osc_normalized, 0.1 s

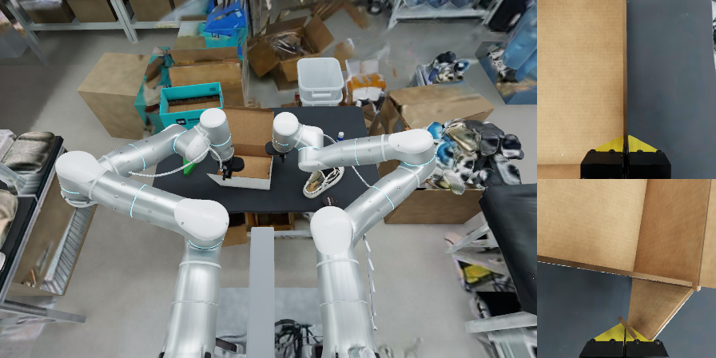R 780 -61 70, 34 2 -94, 94 5 34, 0. L 633 205 87, 0 0 -100, -99 13 0, 3. Camera -117 -18 1266, 53 2 -85, 0 -100 -2

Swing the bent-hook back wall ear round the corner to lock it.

[-0.006, 0.004, 0.000, 0.001, 0.002, -0.020, 1.00, 0.000, 0.000, 0.000, 0.000, 0.000, 0.000, 1.00]
